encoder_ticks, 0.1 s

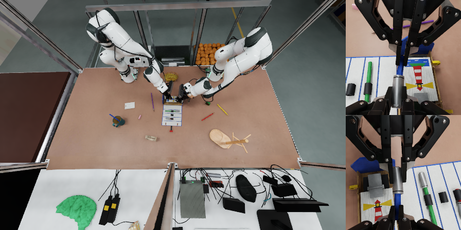R joints 36 15 20 -132 18 172 -42, 359 -5 139, 15 43 -89, 98 -20 7, 9. L joints 28 41 -68 -137 14 170 53, 373 57 135, -10 -62 -78, -99 12 3, 17. Camera 859 38 1039, -33 -2 -94, 0 100 -2
2455,2218,2273,543,2252,4006,1564,9,2366,2512,1270,490,2212,3985,2646,17

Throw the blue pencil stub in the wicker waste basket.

2454,2218,2274,542,2251,4006,1565,0,2367,2513,1271,496,2212,3984,2647,0
